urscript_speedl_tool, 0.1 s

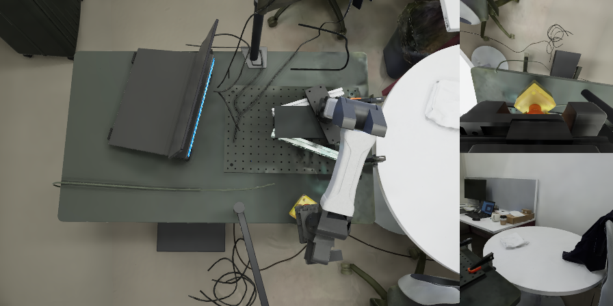R 215 1065 48, 1 100 1, -99 1 -13, 37. Camera 1300, -1 98 19, 100 1 0

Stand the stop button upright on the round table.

speedl(in_tool([0.016, -0.054, -0.010, 0.01, 0.00, -0.11]), a=5)
rq_move(255)
